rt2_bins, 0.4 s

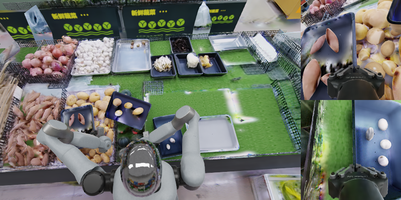R 344 -107 -57, 30 -37 -88, 4 -92 39, 5. L 455 412 33, 62 48 -63, 24 -87 -43, 5. Camera -128 -30 1363, 53 -2 -85, -6 -100 -1

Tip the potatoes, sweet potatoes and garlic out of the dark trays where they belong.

0 128 128 180 129 128 128 255 127 128 162 128 128 128 255
